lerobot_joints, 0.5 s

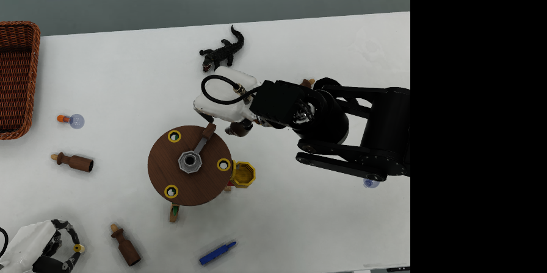R joints 86 -26 -6 90 -90 17 -13, 413 -42 203, -29 24 -92, 62 78 1, 26, tips -66 118 167, -74 168 184, -68 118 134, -87 121 123, -107 124 112. L joints -6 51 -20 -93 84 29 -3, 257 239 37, 0 -78 -63, 100 2 -4, 12, tips 29 118 189, 31 168 199, 38 127 148, 59 132 142, 80 136 135. Camera 102 10 931, 37 -3 -93, -9 -100 0
{"right_j1.pos": 85.8, "right_j2.pos": -25.8, "right_j3.pos": -6.3, "right_j4.pos": 90.0, "right_j5.pos": -90.2, "right_j6.pos": 17.1, "right_j7.pos": -13.1, "right_grip.pos": 28, "right_thumb_x.pos": -65.8, "right_thumb_y.pos": 118.3, "right_thumb_z.pos": 166.7, "right_index_x.pos": -74.1, "right_index_y.pos": 168.3, "right_index_z.pos": 184.4, "right_middle_x.pos": -67.8, "right_middle_y.pos": 117.6, "right_middle_z.pos": 134.5, "right_ring_x.pos": -87.4, "right_ring_y.pos": 120.5, "right_ring_z.pos": 123.1, "right_little_x.pos": -107.0, "right_little_y.pos": 123.7, "right_little_z.pos": 112.3, "left_j1.pos": -5.7, "left_j2.pos": 51.4, "left_j3.pos": -19.6, "left_j4.pos": -92.9, "left_j5.pos": 84.5, "left_j6.pos": 29.3, "left_j7.pos": -3.3, "left_grip.pos": 13, "left_thumb_x.pos": 29.3, "left_thumb_y.pos": 117.8, "left_thumb_z.pos": 188.8, "left_index_x.pos": 31.4, "left_index_y.pos": 168.1, "left_index_z.pos": 198.5, "left_middle_x.pos": 37.7, "left_middle_y.pos": 126.9, "left_middle_z.pos": 148.3, "left_ring_x.pos": 59.1, "left_ring_y.pos": 131.7, "left_ring_z.pos": 141.6, "left_little_x.pos": 80.5, "left_little_y.pos": 135.5, "left_little_z.pos": 135.3}

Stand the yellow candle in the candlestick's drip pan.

{"right_j1.pos": 81.0, "right_j2.pos": -48.9, "right_j3.pos": -12.4, "right_j4.pos": 96.6, "right_j5.pos": -101.1, "right_j6.pos": 7.4, "right_j7.pos": 1.4, "right_grip.pos": 33, "right_thumb_x.pos": -65.8, "right_thumb_y.pos": 118.7, "right_thumb_z.pos": 166.5, "right_index_x.pos": -74.1, "right_index_y.pos": 167.7, "right_index_z.pos": 184.3, "right_middle_x.pos": -67.8, "right_middle_y.pos": 117.6, "right_middle_z.pos": 134.5, "right_ring_x.pos": -87.4, "right_ring_y.pos": 120.5, "right_ring_z.pos": 123.1, "right_little_x.pos": -107.0, "right_little_y.pos": 123.7, "right_little_z.pos": 112.3, "left_j1.pos": -17.9, "left_j2.pos": 58.4, "left_j3.pos": -23.3, "left_j4.pos": -111.3, "left_j5.pos": 83.4, "left_j6.pos": 14.5, "left_j7.pos": 8.8, "left_grip.pos": 0, "left_thumb_x.pos": 29.3, "left_thumb_y.pos": 117.5, "left_thumb_z.pos": 188.8, "left_index_x.pos": 31.4, "left_index_y.pos": 168.5, "left_index_z.pos": 198.6, "left_middle_x.pos": 37.6, "left_middle_y.pos": 126.9, "left_middle_z.pos": 148.2, "left_ring_x.pos": 59.1, "left_ring_y.pos": 131.7, "left_ring_z.pos": 141.6, "left_little_x.pos": 80.4, "left_little_y.pos": 135.5, "left_little_z.pos": 135.2}
